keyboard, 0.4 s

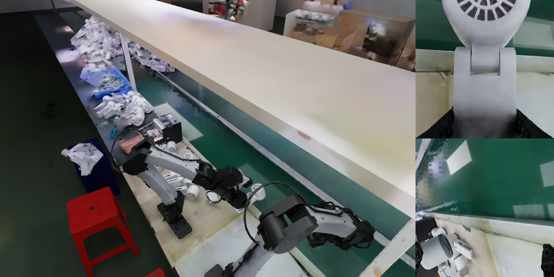R 376 797 512, -22 61 76, 7 79 -62, 94. L 149 805 601, 66 74 12, 50 -31 -81, 41. Camera 931, 0 61 79, 100 0 0

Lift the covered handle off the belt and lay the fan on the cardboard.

R> f1 s1 x1 L> a39 f23 w4 i7 q8 x41
